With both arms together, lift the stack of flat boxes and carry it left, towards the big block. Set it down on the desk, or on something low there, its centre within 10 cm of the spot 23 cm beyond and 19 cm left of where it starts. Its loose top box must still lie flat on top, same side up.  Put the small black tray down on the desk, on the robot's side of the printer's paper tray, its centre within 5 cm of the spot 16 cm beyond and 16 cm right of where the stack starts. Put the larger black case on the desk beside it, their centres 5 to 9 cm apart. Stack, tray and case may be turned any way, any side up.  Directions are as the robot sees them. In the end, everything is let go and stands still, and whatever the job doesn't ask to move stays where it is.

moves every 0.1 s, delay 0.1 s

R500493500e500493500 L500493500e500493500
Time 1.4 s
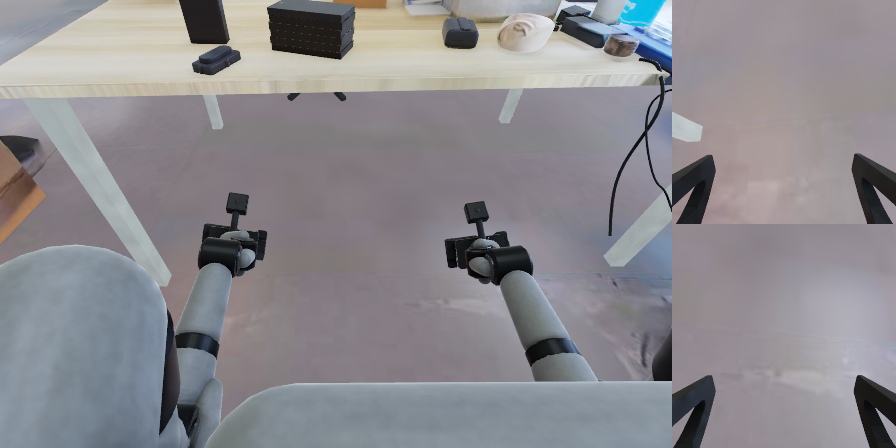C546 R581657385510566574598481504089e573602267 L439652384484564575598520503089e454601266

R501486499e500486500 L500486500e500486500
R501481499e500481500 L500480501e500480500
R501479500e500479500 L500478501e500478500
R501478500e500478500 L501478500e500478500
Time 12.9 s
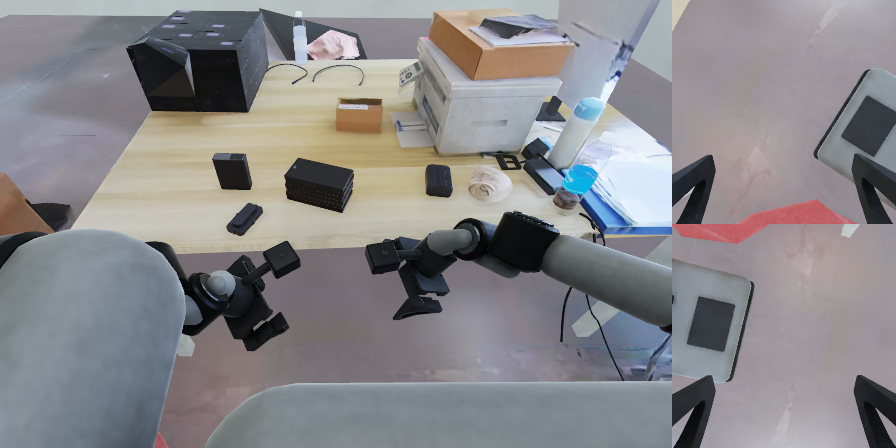C546 R521629330451587496475491597089e610566272 L472628323537586535556509418089e406541254

B519502501
B519502500
B519502500
B519502501
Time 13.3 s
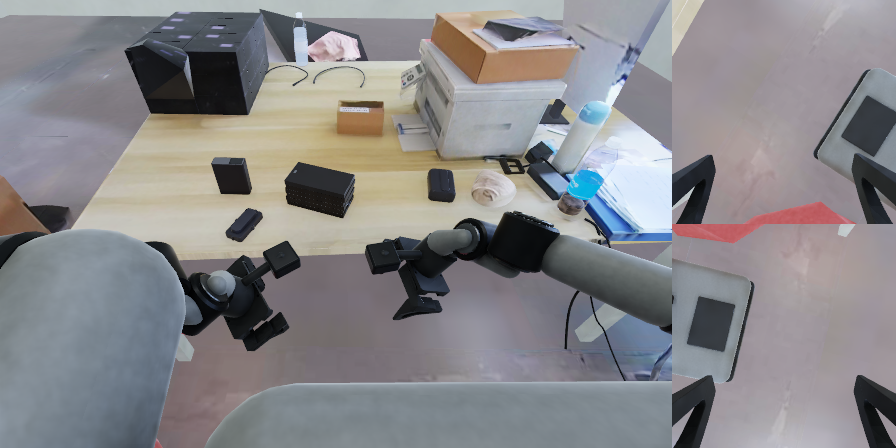C546 R521629330451587496475491597089e610566272 L472628323537586535556509418089e406541254

B519502501
B519502500
B519502500
B519502501
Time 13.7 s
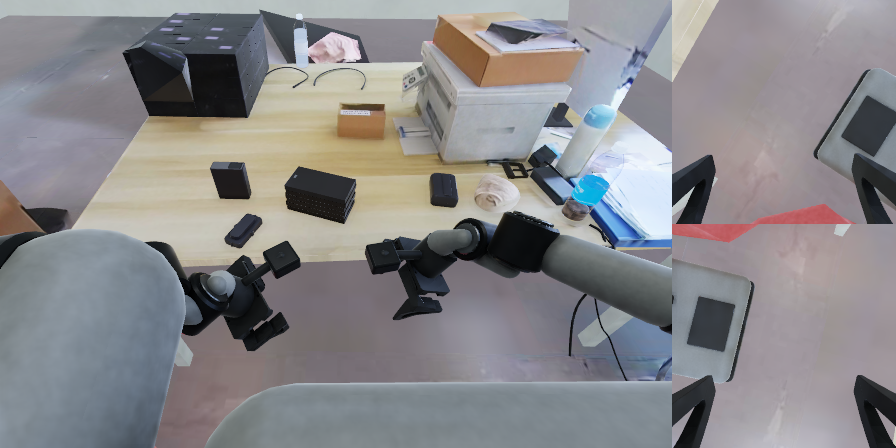C546 R521629330451587496475491597089e610566272 L472628323537586535556509418089e406541254

B519502501
B519502501
B519501501
B519501500
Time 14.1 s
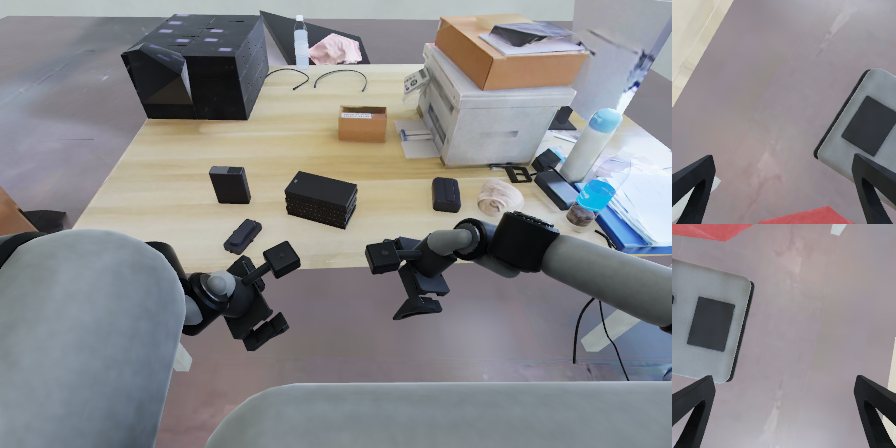C546 R521629330451587496475491597089e610566272 L472628323537586535556509418089e406541254

B519501500
B520502501
B520502501
B520502501
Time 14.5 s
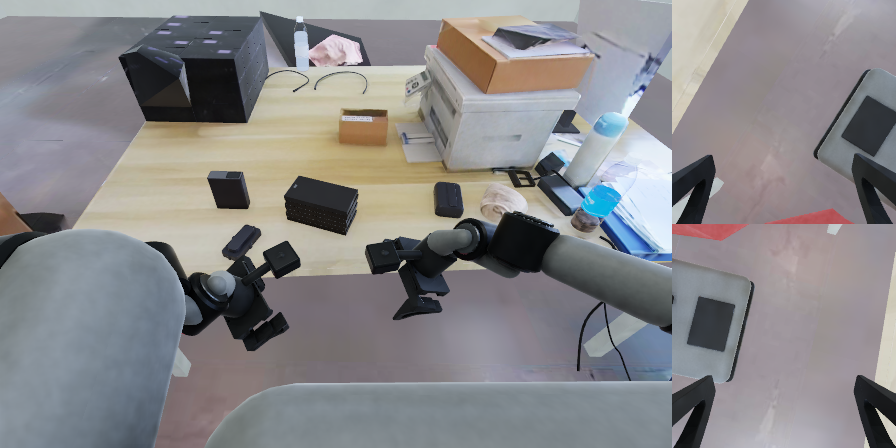C546 R521629330451587496475491597089e610566272 L472628323537586535556509418089e406541254

B519502500
B519502500
B519502501
B519502501
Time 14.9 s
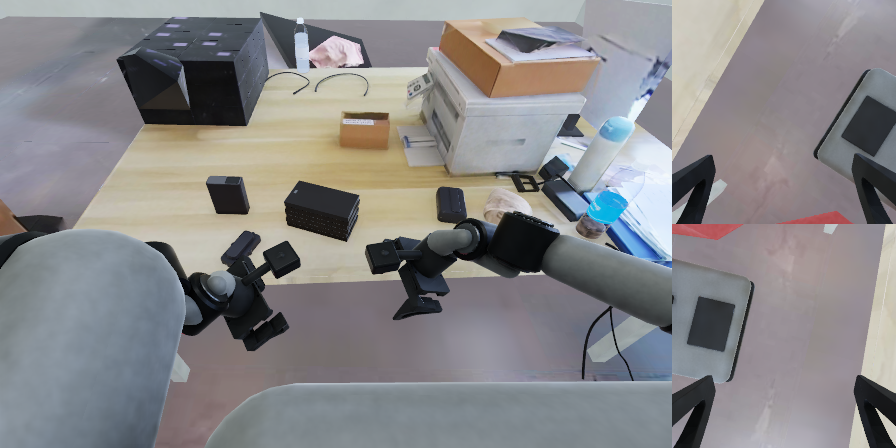C546 R521629330451587496475491597089e610566272 L472628323537586535556509418089e406541254

B519502501
B519502500
B519502501
B519502501
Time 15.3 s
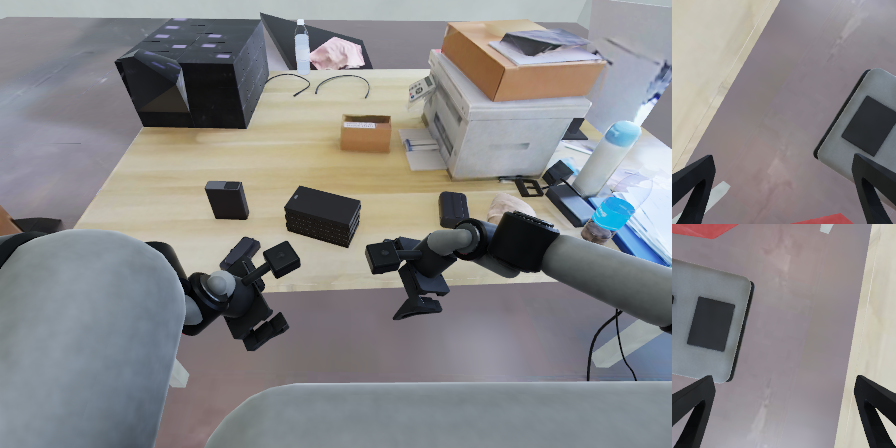C546 R521629330451587496475491597089e610566272 L472628323537586535556509418089e406541254

B519502500
B519502500
B519502501
B519502501
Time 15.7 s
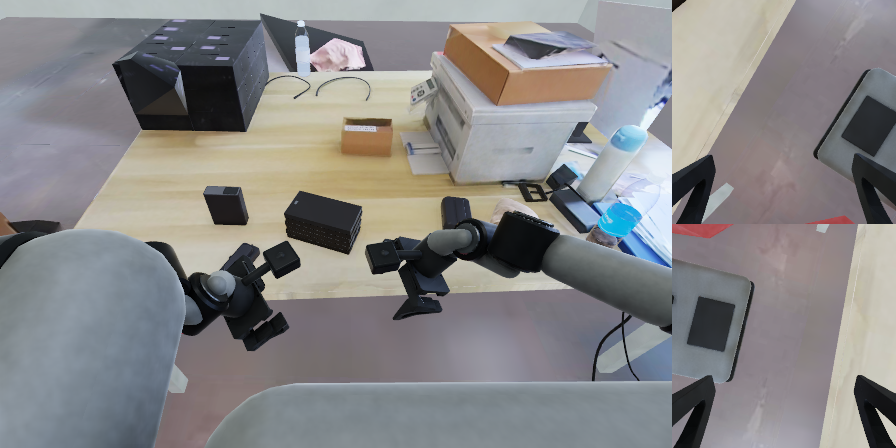C546 R521629330451587496475491597089e610566272 L472628323537586535556509418089e406541254

B519502501
B519501500
B519501500
B519501501
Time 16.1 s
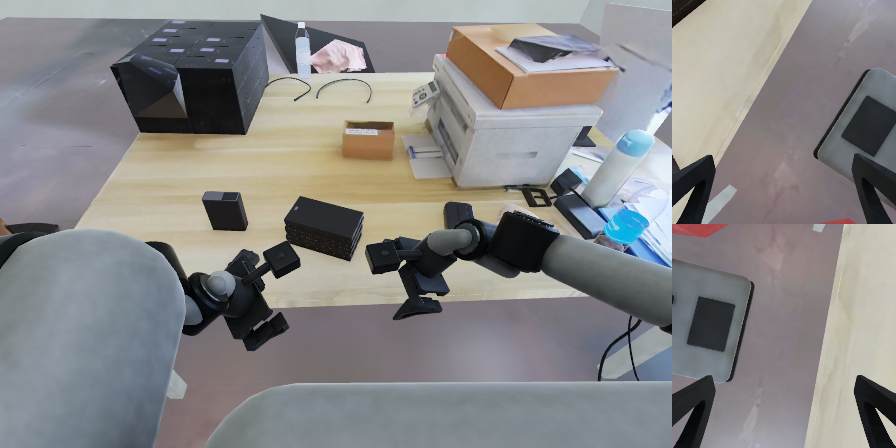C546 R521629330451587496475491597089e609566272 L472628323537586535556509418089e406541254

B519502501
B519502501
B520502501
B520502501
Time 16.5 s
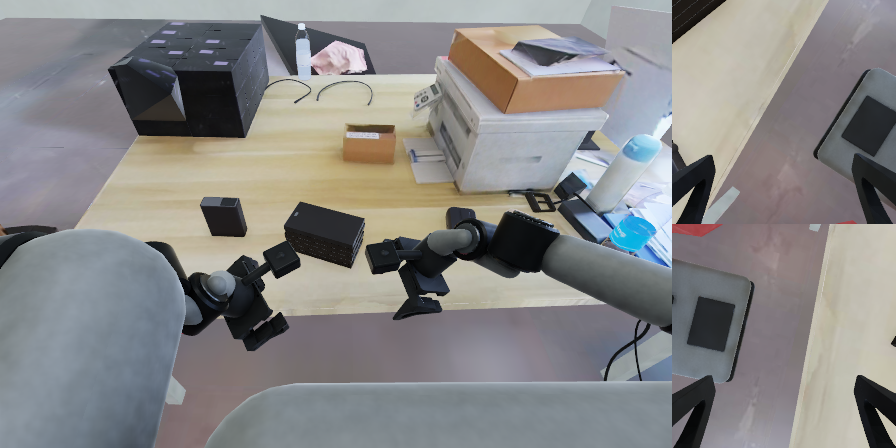C546 R521629330451587496475491597089e610566272 L472628323537586535556509418089e406541254

B520502500
B519502500
B519502500
B519502501
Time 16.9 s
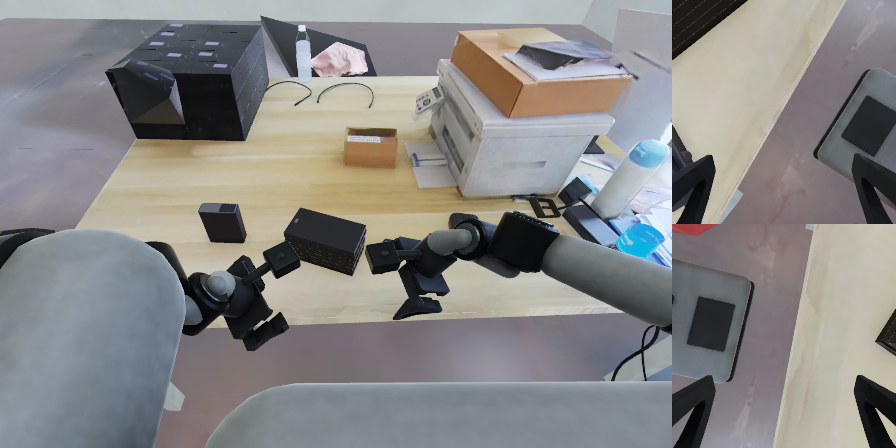C546 R521629330451587496475491597089e609566272 L472628323537586535556509418089e406541254

B519502501
B519502501
B519502501
B519502500
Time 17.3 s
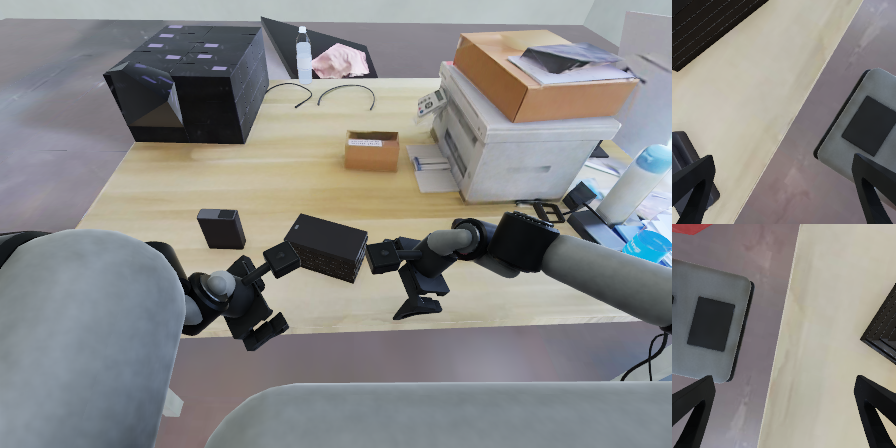C546 R521629330451587496475491597089e610566272 L472628323537586535556509418089e406541254

B519502500
B519502501
B519502501
B519501501
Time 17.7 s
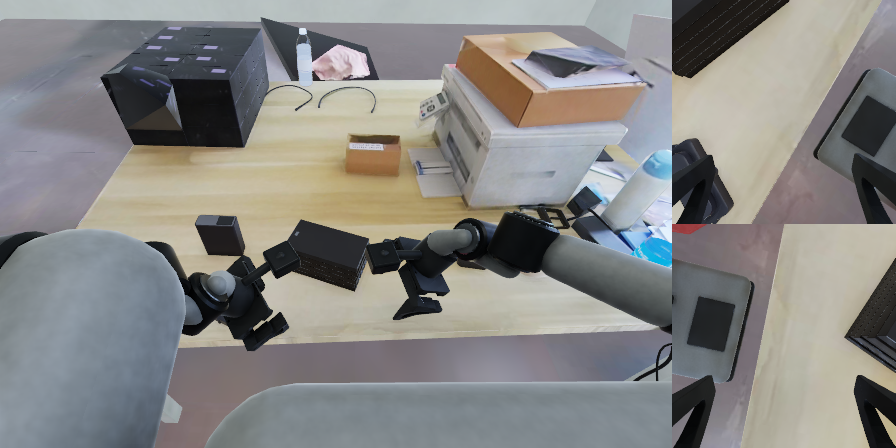C546 R521629330451587496475491597089e610566272 L472628323537586535556509418089e406541254

B519501500
B519501500
B519502501
B520502501
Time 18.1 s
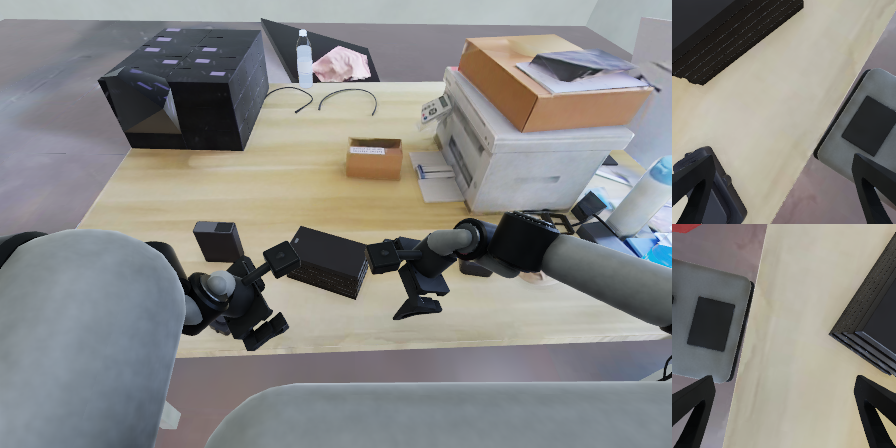C546 R521629330451587496475491597089e609566272 L472628323537586535556509418089e406541254

B520502501
B520502501
B519502500
B519502500
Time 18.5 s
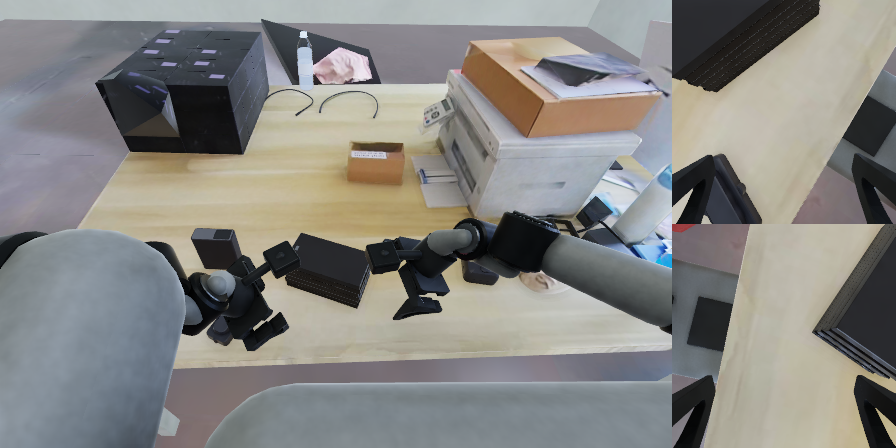C546 R521629330451587496475491597089e610566272 L472628323537586535556509418089e406541254

B519502501
B519502501
B519502500
B519502500
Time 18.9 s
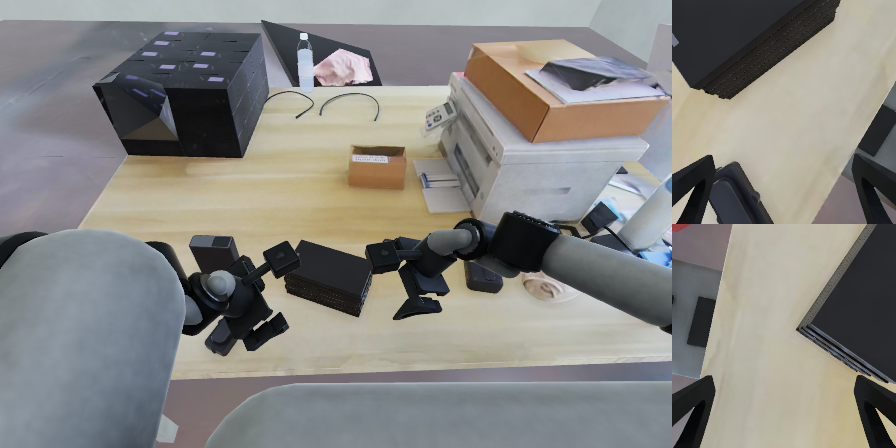C546 R521629330451587496475491597089e610566272 L472628323537586535556509418089e406541254

B519502501
B519502501
B519502501
B519502501
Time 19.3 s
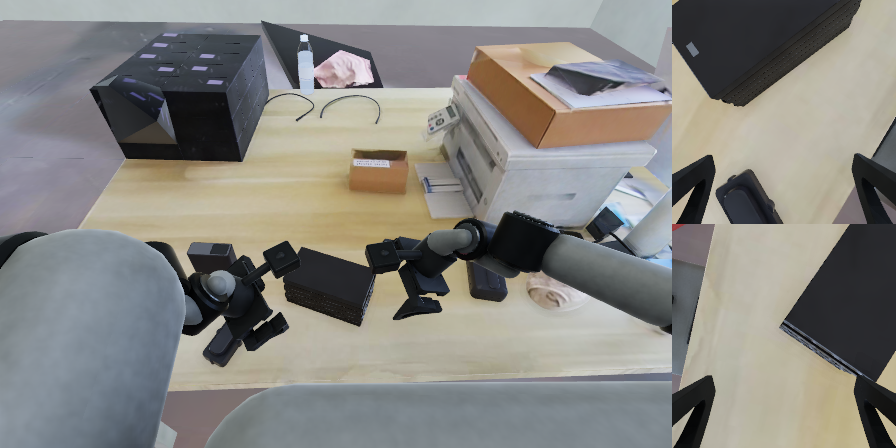C546 R521629330451587496475491597089e610566272 L472628323537586535556509418089e406541254

B519502500
B519501500
B519501501
B519501501
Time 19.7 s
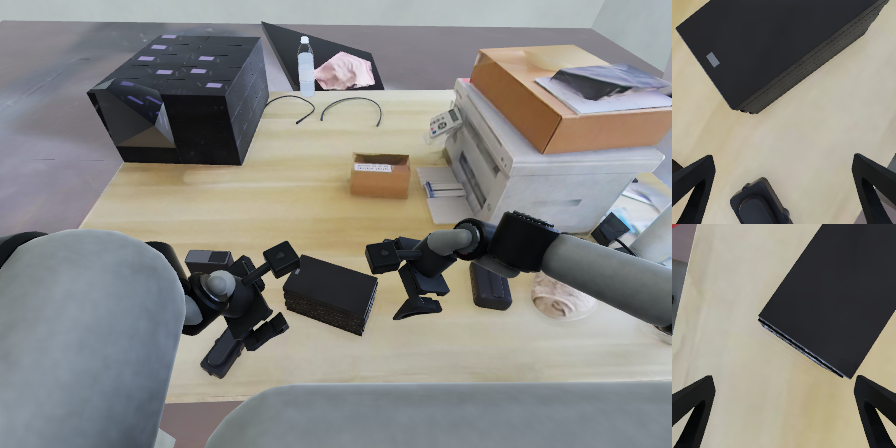C546 R521629330451587496475491597089e609566272 L472628323537586535556509418089e406541254

B519502501
B520502500
B520502500
B520502501
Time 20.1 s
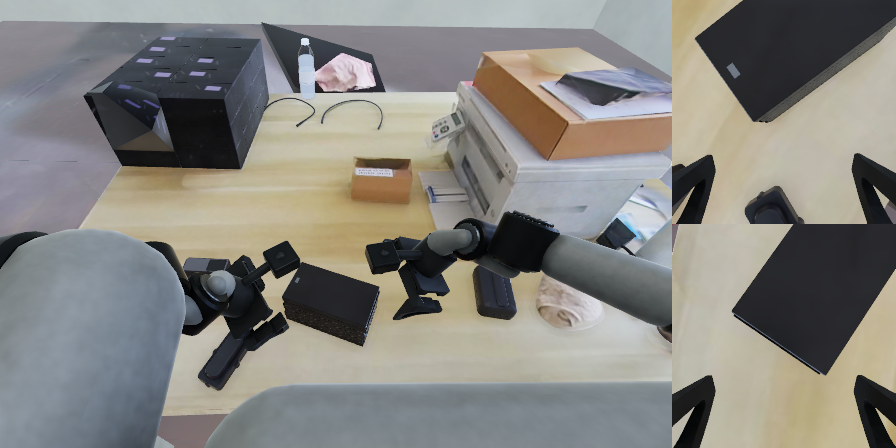C546 R521629330451587496475491597089e610566272 L472628323537586535556509418089e406541254

B519502501
B519502501
B519502500
B519502500
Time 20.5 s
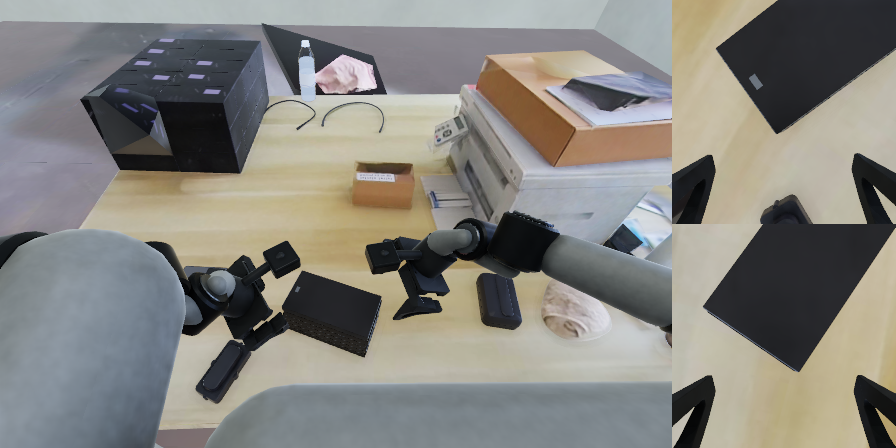C546 R521629330451587496475491597089e610566272 L472628323537586535556509418089e406541254

B519502501
B519502501
B519502501
B519502501
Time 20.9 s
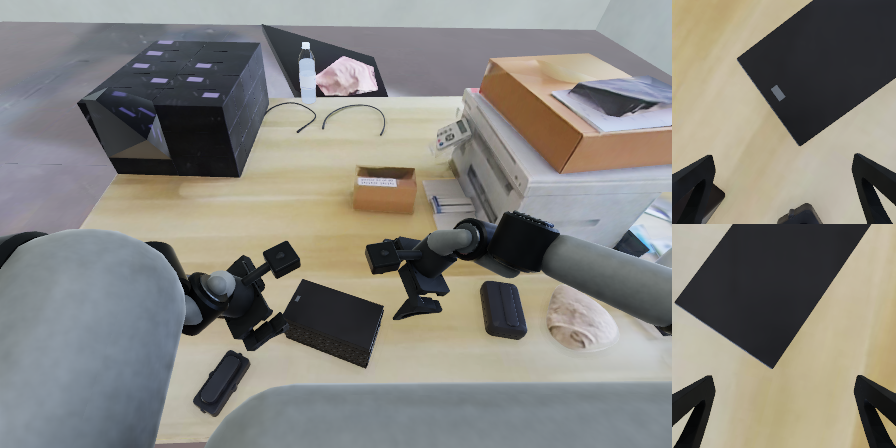C546 R521629330451587496475491597089e610566271 L472628323537586535556509418089e406541254

B514501500
B509501500
hold
hold
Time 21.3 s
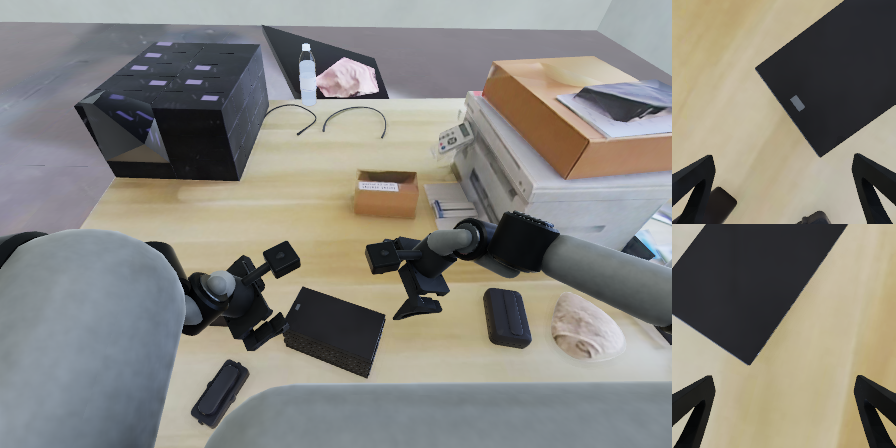C546 R521629330451587496475491597089e610566271 L472628323537586535556509418089e406540254

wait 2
R501498497501499501500 L501498496
R502497493 L502497492
R503496485501498501500 L504495487502501500500
R504495480501497502500 L504493485503501500500
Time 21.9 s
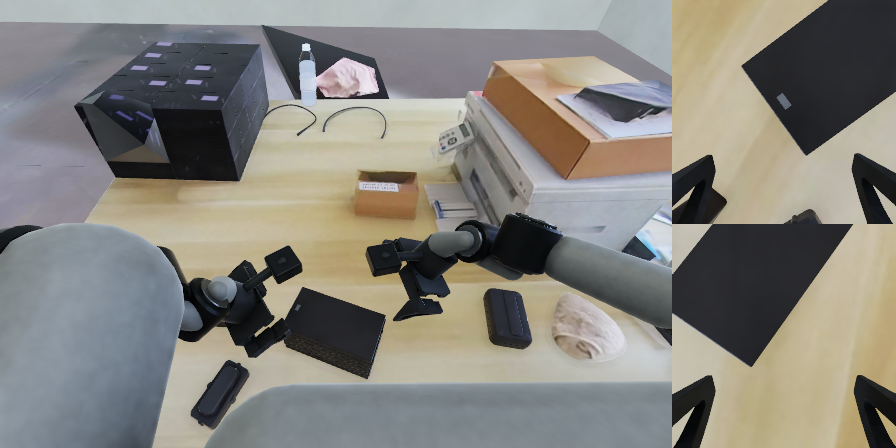C546 R521628329450586496474489596089e610565271 L474629320538586533555508417089e406539254

R501513482500497502500e505488496 L504509490
R499531487e498500499 L505526498503500501500
R497539492 L509538499
R489535497 L513539501e508537509
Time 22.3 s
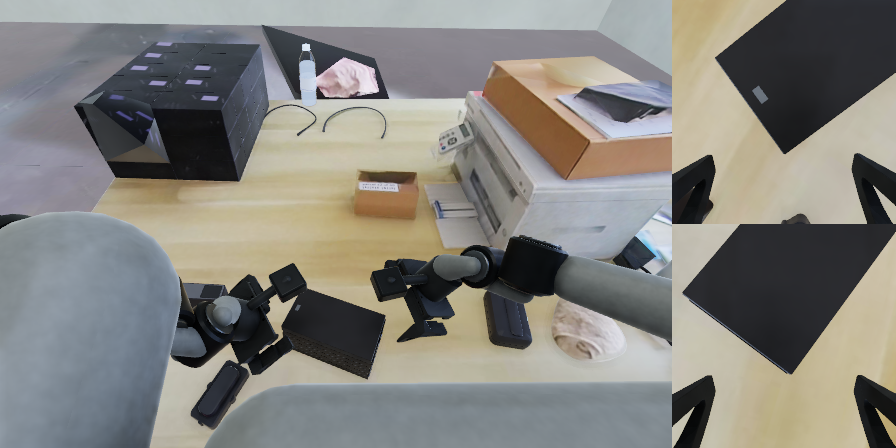C546 R522635323449586495471489595089e612563269 L475635317537586536555511417089e407542254

R487529496 L511530504e509527510
R488522496 L511517511
R491513498 L510506514503501499500
R493509499 L506508506
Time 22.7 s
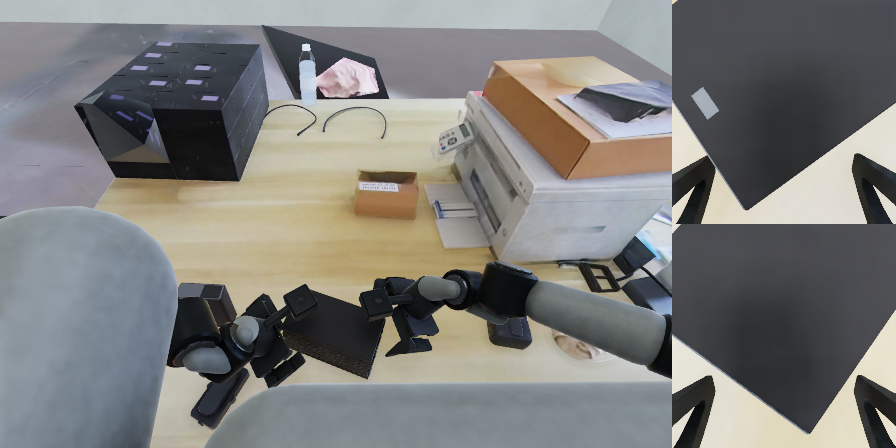C546 R519646322449586495472489595089e608571269 L479647317537586535555510417089e410553257

R496505499 L503504503
R498503498 L502501501
hold
hold
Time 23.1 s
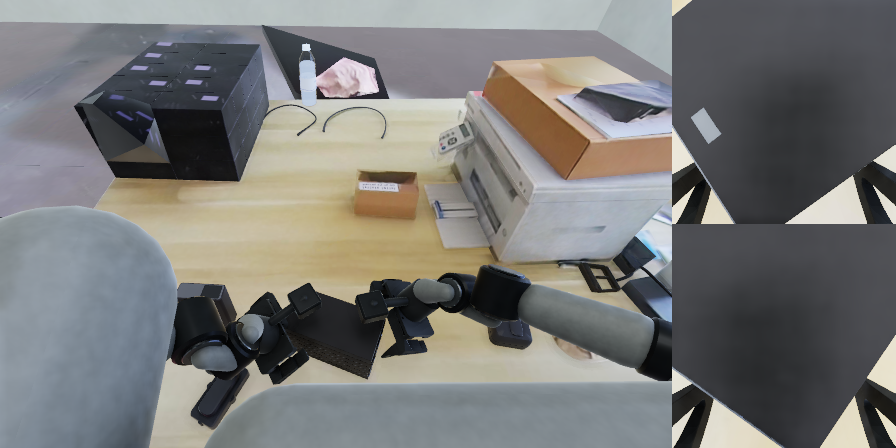C546 R517648322449586495472488595089e606573269 L480648319538585536555511417089e411556257

hold
hold
hold
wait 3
R499499499500499500460 L500499500500500500460
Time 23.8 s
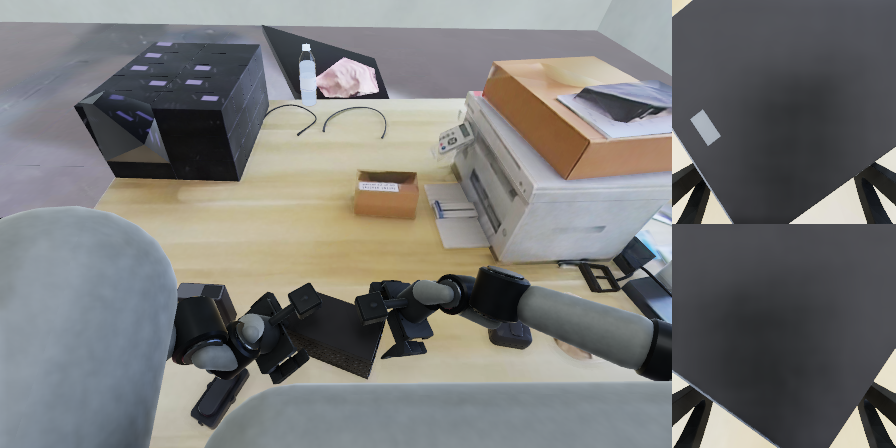C546 R517648322449586495471488595089e606573269 L480648319538585536555511417089e411556257

R499499499500499500460 L501499500500500500460
R498498499500499500469 L502499500500500500470
R498497499500500500490 L504498500501500499490
R495496498500500502500 L508497499
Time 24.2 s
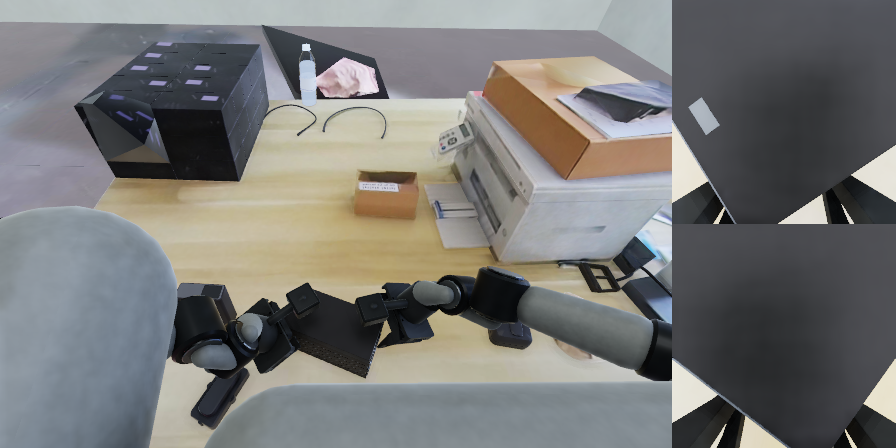C546 R517649322449586495471488595046e606573269 L478649319536586536555512417046e411556257

R494496497 L509496499
R494496498 L511495499500501497500
R493495498500499502500 L512494499500501496500
R492491498 L512490500501501496500
R492487499 L512487501501501496500e501491505
R492479498 L512479501501501496500e499485505
R491473498501499503500 L511474502501500497500
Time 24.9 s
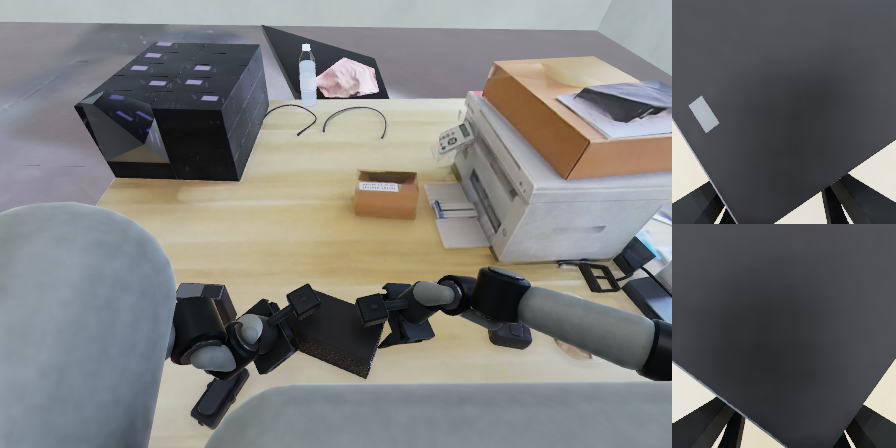C546 R518648321450586495471489595045e607572269 L479648319536586536554512417046e411554258

R491468500501498503500 L510470502501500497500
R491469499500498503500 L511471498500501497500
R491472499 L510475498500501497500
R492475499 L510480498500501496500
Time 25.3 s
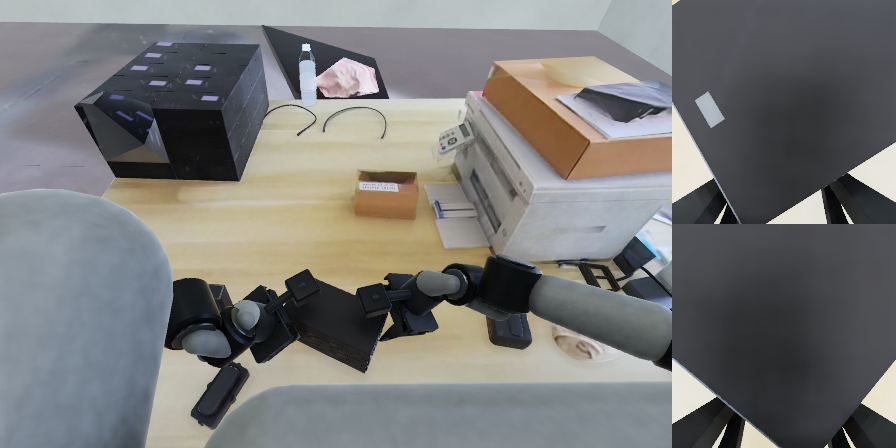C546 R518640321449586495471488595045e609568269 L479639320536586537554513417045e410548258

R492482498e502488506 L511487497500501496500e501488503
R492487499e500491506 L511491498500501496500e502492504
R492490502 L511492500500500497500
R493491502 L512493500500500496500
